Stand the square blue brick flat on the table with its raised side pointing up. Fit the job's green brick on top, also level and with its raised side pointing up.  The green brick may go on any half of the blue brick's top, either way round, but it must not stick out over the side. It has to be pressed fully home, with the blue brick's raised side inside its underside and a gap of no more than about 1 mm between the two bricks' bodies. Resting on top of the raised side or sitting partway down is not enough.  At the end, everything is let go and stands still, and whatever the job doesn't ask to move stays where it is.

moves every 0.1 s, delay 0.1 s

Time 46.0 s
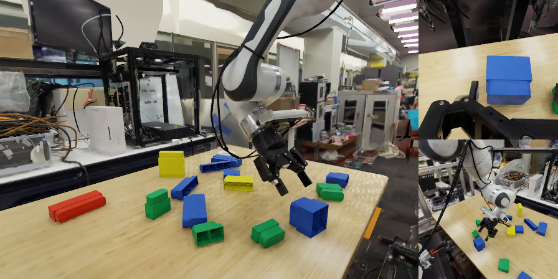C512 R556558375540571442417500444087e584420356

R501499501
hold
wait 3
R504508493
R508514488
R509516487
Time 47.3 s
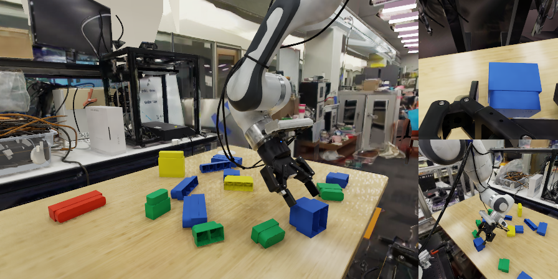C512 R560563370541569440417500444087e584422357

R505509493
R504509494503500501500
R504510493
R505510493
R504508494
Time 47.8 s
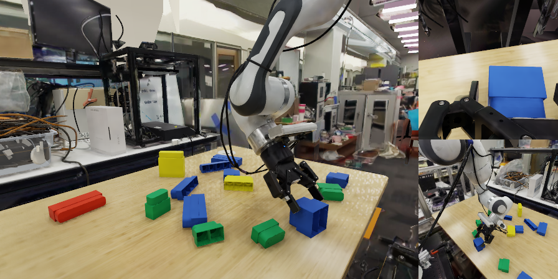C512 R562565368541569440417500444087e584422358

R503506496
R501504498
R501504499503500501500
R501502498
R501501499
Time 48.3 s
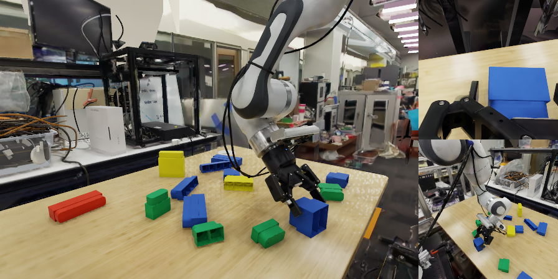C512 R562567367540569440417500444087e584422358

hold
hold
R501500499502499501460
R501500499502499501460
R501500499501499500460
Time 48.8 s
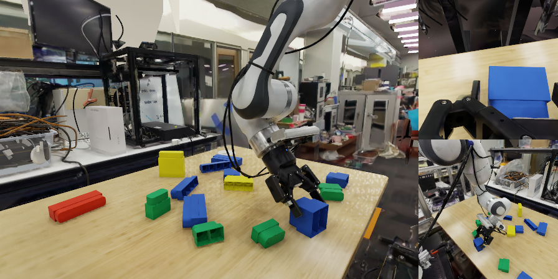C512 R562567367540570441417500444079e584422358

R501499499501499500460
R501499499501499500460
R501499499501499500460
R501499499501499500460
R501499499501499500460
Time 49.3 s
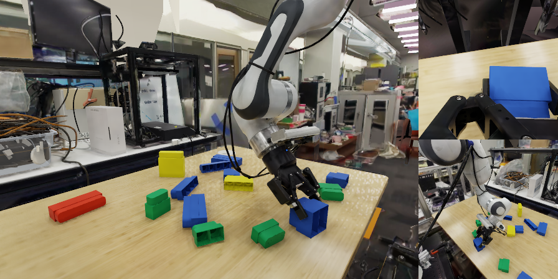C512 R562568367540570441417500444064e584422358

hold
hold
hold
R502499500
R502488501502499502490
R502476501503498504490
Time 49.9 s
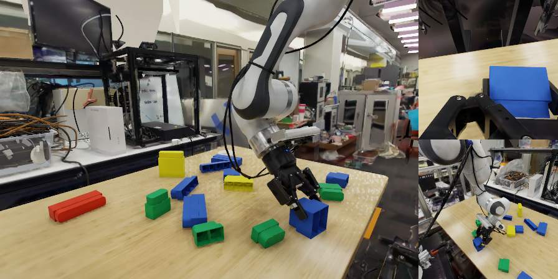C512 R562567367540570441418500443064e584421357

R503473502505495510490
R504473501508492516490
R505478500510490519490
R507481497510489521490
R508485496510488521490
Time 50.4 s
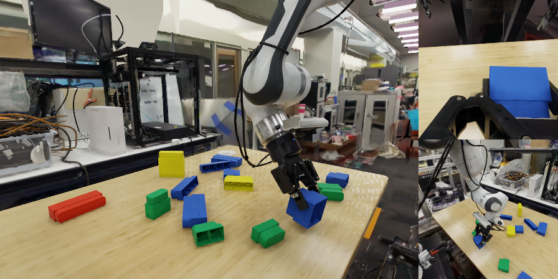C512 R562562368533581451423493436064e588411351

R508487496510488521490
R507489497510487521490
R506489498510487521490
R505490499510486521490
R504490500510486521490
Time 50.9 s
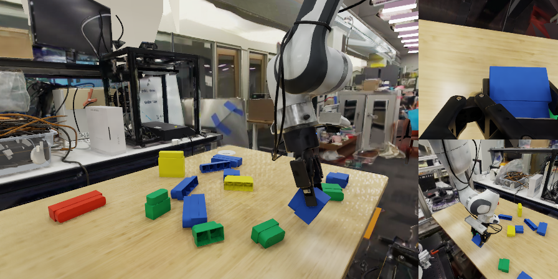C512 R563561368516593468440484422064e597400345

R502491501509486521490
R501491502509486521490
R501492503508486520490
R501493504509485520490
R500495506508485519490
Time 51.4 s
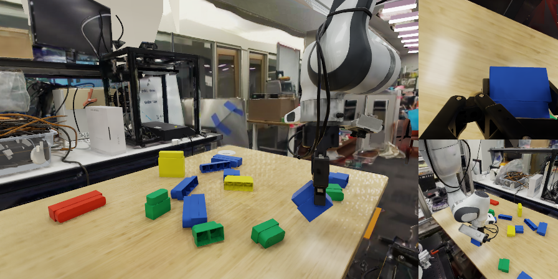C512 R565560368496598482462481409064e605396343

R499496507508484519490
R497498508507484519490
R494501508507484520490
R491504509506483521490
R488505509505482521490
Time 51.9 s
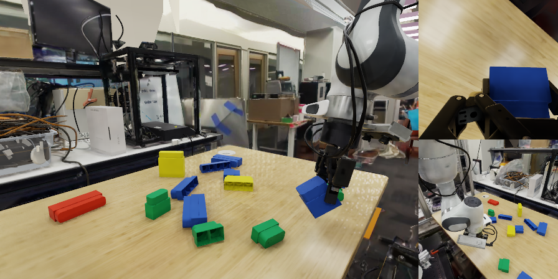C512 R567558368479597489488487402064e620397349

R486506510504481522490
R484506512504481522490
R483506514503482523490
R482506516502482523490
R482506519501481523490
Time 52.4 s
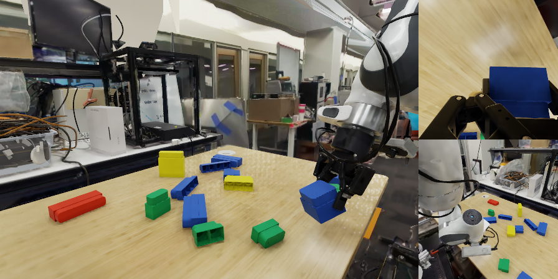C512 R568561367462591486518492402064e640406358

R483508519499481522490
R483509521498481522490
R484510521496481522490
R484512521496485519490
R486512522497490516490
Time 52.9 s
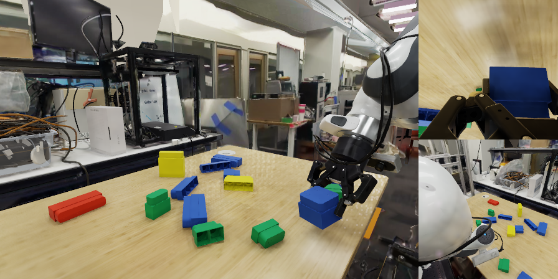C512 R566565367449581471545496411064e660421363

R487511520497493512490
R489510518497495509490
R493510517498496507490
R496510517498496507490
R498511516498496506490
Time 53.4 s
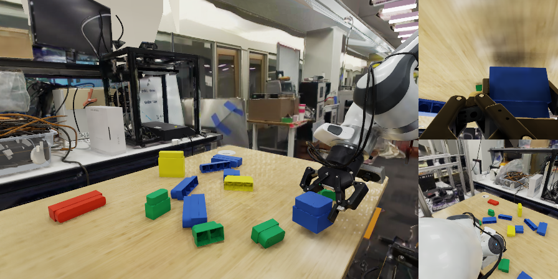C512 R563568368444574463554498416064e667433365

R499509516498498505490
R499507516499499504490
R499504516499500504490
R500503515500500503490
R501502515
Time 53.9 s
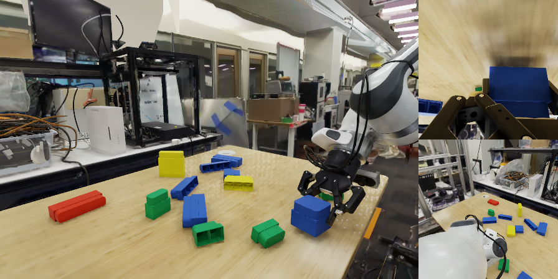C512 R562571368443572460557499418064e668437366

R501501515
R502501515
R502501515
R502501514
R502501514
R502501514
R502501514
R502501514
R501501513
R499500509
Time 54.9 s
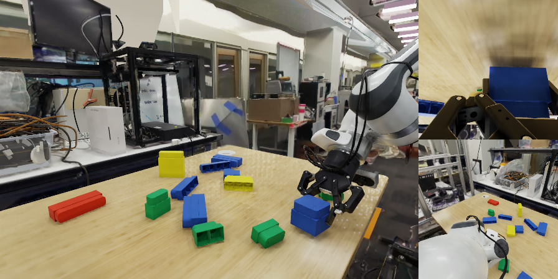C512 R563571370443572460557500418064e669438366

R497498505
R496497502
R496497501
R497497501
R497496502
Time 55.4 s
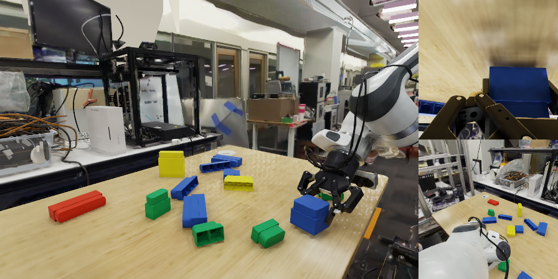C512 R563572372442571460557500418064e670440365

R497496502
R497496502
R497497502
R498497501
R498497501
R498498501
R498498501
R498498501
R498498501
R498498501
R499498501
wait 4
R500502500
R500505499
R500507499
R500510499
R501512500
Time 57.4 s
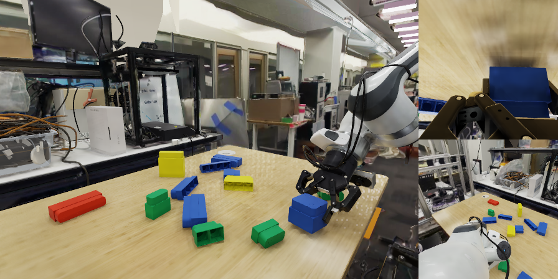C512 R562571372441570460556500417064e670441365

R502512500
R502512500
R501510499
R501509499
R501508499
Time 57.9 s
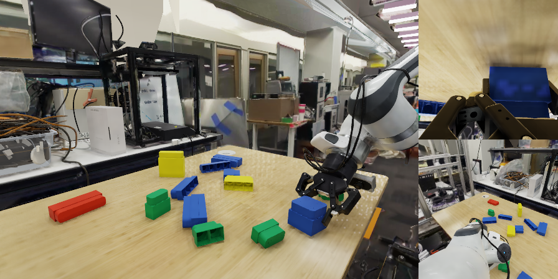C512 R562573372440570460556500417064e671443366

R502507499
R502507499
R502507499
R502507499
R502507499
R502506500
R501505501
R501504501
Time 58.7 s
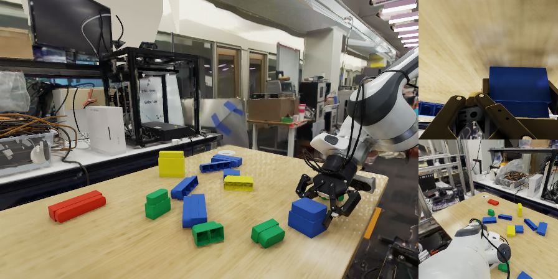C512 R562574372441570460556500417064e670443366

R502504501
R502504501
R502504501
R502504501
R502504501
R502504501
R502504501
R502504501
R502504501501500499524
R502504501501500499524
R502504501501500499524
R501502501501501499517
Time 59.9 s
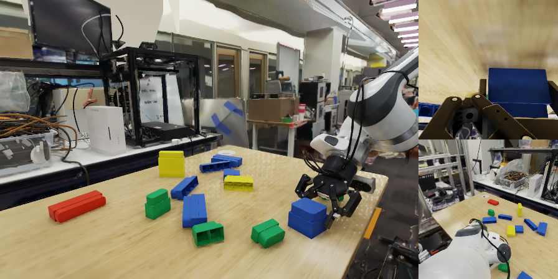C512 R562575372441570459557500418074e670443366

R499499502500501500509
R499498501
R500498501
R500497500
R499497500
R499497500
R499497500
R499497500
R506484504
R513471509
R523456515500499496500
R533446518501497491500
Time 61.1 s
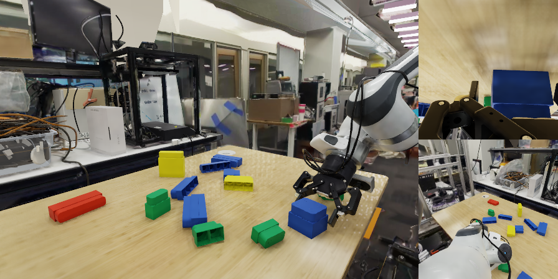C512 R563573374441571461557501418087e670441366

R536451515502493484500
R534459509503490478500
R529470505505488475500
R525477505507486474500
R525483506510485474500
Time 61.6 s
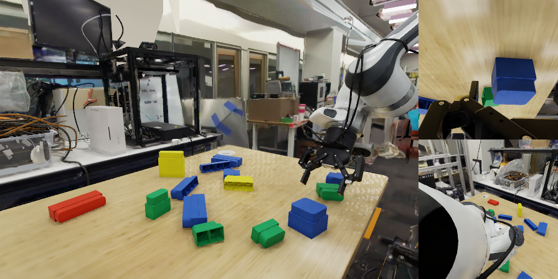C512 R572560383456581460564497423087e666424360

R526486509512484475500
R528488512514484477500
R530490514515485478500
R531492514516486480500
R530493514517486481500
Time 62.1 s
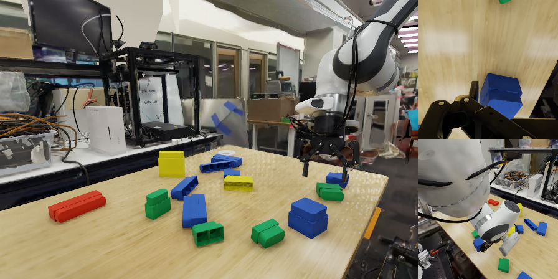C512 R577557388485594469578492438087e648409359

R527494513519486484500
R524495513521487486500
R521496512522488488500
R520496511522488489500
R517495511523489491500
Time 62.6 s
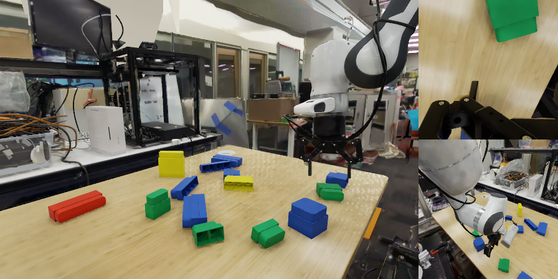C512 R584558395506600493588491454087e634401355

R516495510524490492500
R514496509524491493500
R512497508524492494500
R510498508524493496500
R508499509524494497500
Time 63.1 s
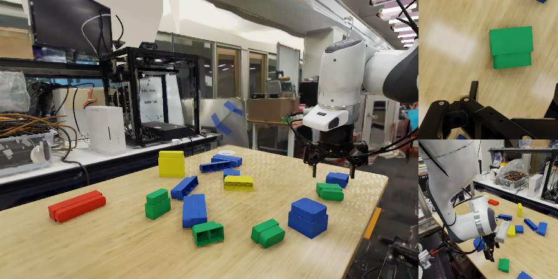C512 R588559399514596525595494468087e623399352

R510500511525495496500
R509502511526495496500
R507505508521497498500
R503508504516499500500
R502509503512500500500
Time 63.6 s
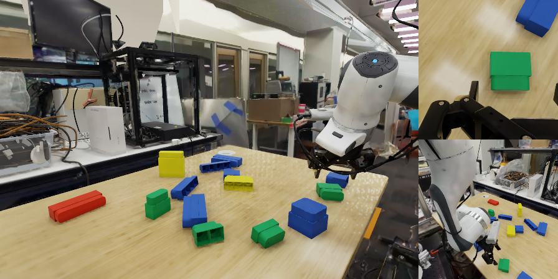C512 R591560404515583554598497478087e618400353

R502509503510501501500
R502509503509501501500
R502510502509501501500
R501508501507501501500
R501506499505502502500
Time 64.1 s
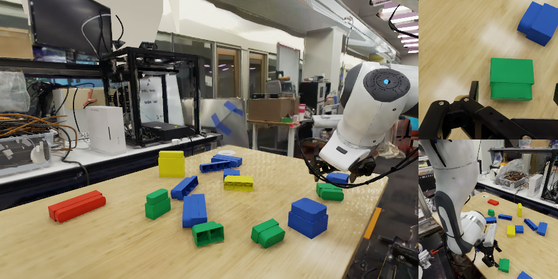C512 R592563406514576563598498481087e616403356

R500503499503502502500
R501501499503502502500
R501499500502502502500
R501500499502503502500
R501500499502503502500
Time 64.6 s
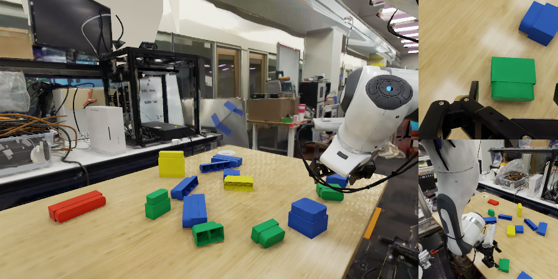C512 R592564406514575565598498481087e616405358

R501500499502503502500
R504508506502503502500
R505514512502502502500
R506517513502502502500
R506520514501503502500
R506520513501503502500
R505518513501503502500
R504516512501503502500
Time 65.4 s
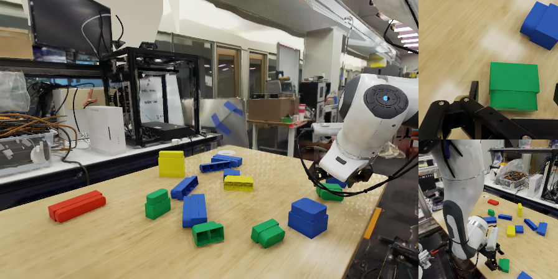C512 R593568410513575565598498482087e617408361

R504513509501503502500
R503511508501503502500
R503511507501503502500
R504511508501503502500
R504511508501502502500
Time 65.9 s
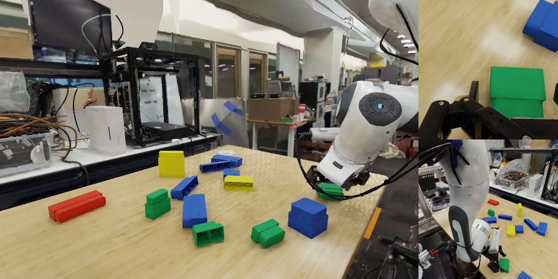C512 R594572413513575565598499481087e617412364

R504509506501502501500
R503507503501503501500
R503505502501503502500
R502503501501502501500
R503503501501502501500
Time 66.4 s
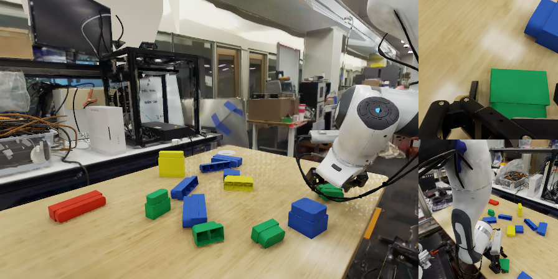C512 R594574414513575565598499481087e617414366

R503502501501502501500
R503502501501502501500
R503502501501502501500
R503502501501502501500
R503502501501502501500
R503502501501502501500
R502502501
R501502501
hold
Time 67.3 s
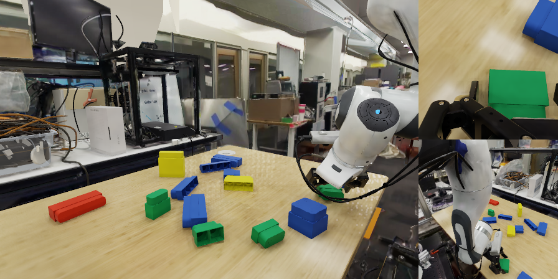C512 R594574414514574565598499480087e617414366

hold
hold
hold
R501500500500501501460
R501500500500501501460
R500500499500500501460
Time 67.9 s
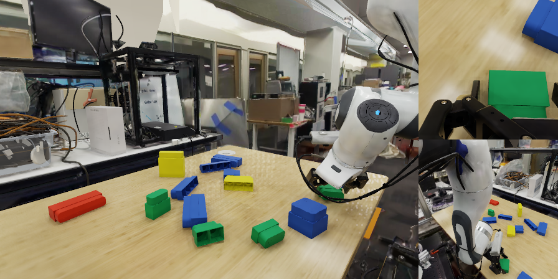C512 R595574415514574565598500479079e617414366

R499500499500500500460
R499500499500500500460
R499500499500500500460
R499500499500500500460
R499500499500500500460
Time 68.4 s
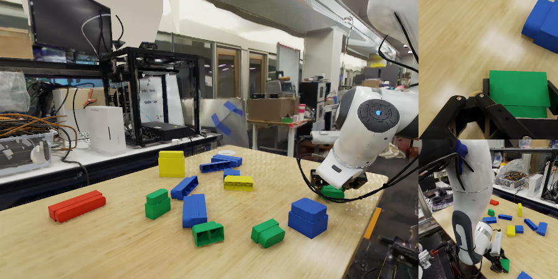C512 R595574415514574566598500479064e618414366

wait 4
R499487498
R499474498
R496459494494503504490
R494445488488506508490
R493443484483508511490
R493446481481508512490
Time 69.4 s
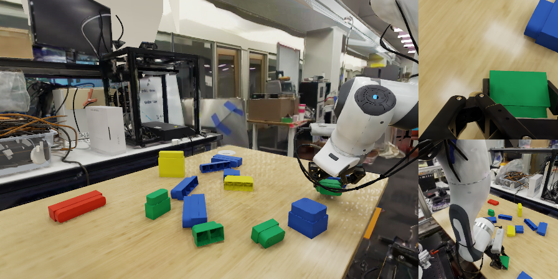C512 R592568414511579560597504475064e619409362

R492455478480508512490
R490464475479508513490
R488472473478508513490
R485475473478508514490
R484478475481507514490
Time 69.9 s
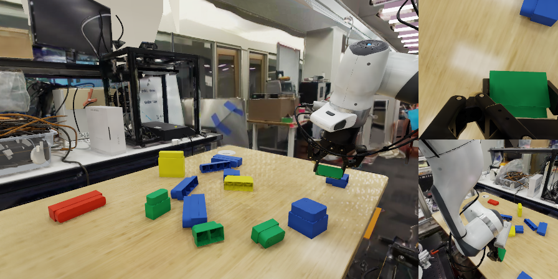C512 R588557406503594535591511461064e623399353

R486481482487505511490
R486482483489504510490
R489482486491503508490
R487481482488504511490
R486481478486505513490
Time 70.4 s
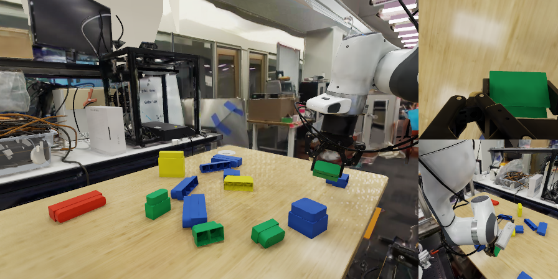C512 R583555399493599515585513450064e626397351

R487483474483506514490
R486487473482507515490
R482493473481508516490
R478497474480508518490
R474500475479508519490
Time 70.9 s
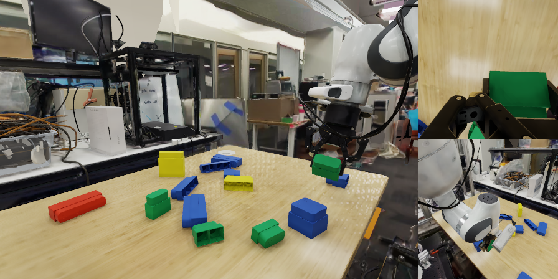C512 R578550390480598494577512438064e644398348

R472501477479509520490
R471502480479509520490
R471502483479509520490
R472503485479510520490
R474504487480509520490
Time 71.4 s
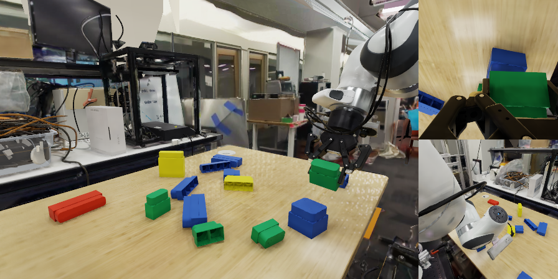C512 R571552379461588472567506426064e663411353

R480503492485507516490
R484506495489505513490
R488508497492504510490
R491509497494503508490
R493509498495502507490
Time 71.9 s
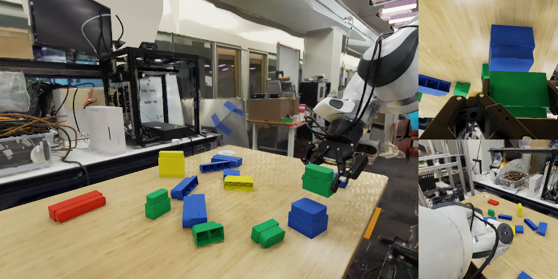C512 R565554374446575462559502419064e674426356

R495509498495502506490
R496510499495502506490
R496510499496501505490
R497509499497501505490
R498507500498500504490
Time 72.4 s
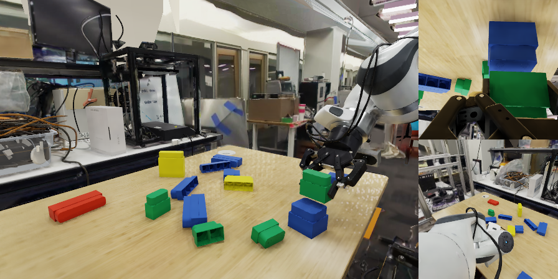C512 R563556372441569459557499418064e677432357

R499505501
R500503502
R501503502
R502502502
R502502502
